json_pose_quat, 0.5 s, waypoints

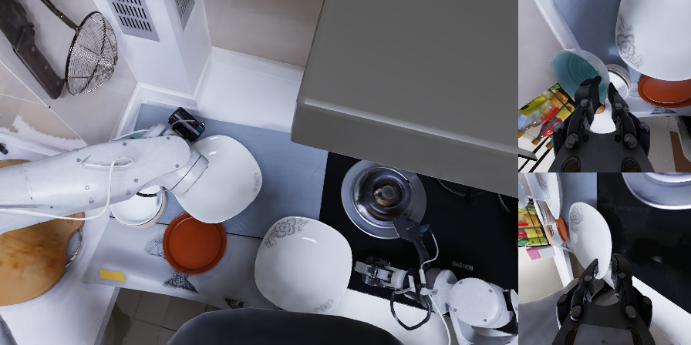R 303 -195 71, 24 68 -69, 3 -71 -70, 23. L 442 269 145, 20 37 -91, -43 -80 -42, 11. Camera 193 15 957, 32 4 -95, 12 -99 0
{"right": {"position": [0.303, -0.195, 0.071], "rotation": [0.376, -0.919, 0.031, -0.116], "gripper": 0.023}, "left": {"position": [0.442, 0.269, 0.145], "rotation": [0.206, -0.947, 0.239, -0.053], "gripper": 0.011}}

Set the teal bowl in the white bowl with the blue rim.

{"right": {"gripper": 0.024}, "left": {"position": [0.376, 0.276, 0.136], "rotation": [0.211, -0.937, 0.271, -0.055], "gripper": 0.000}}
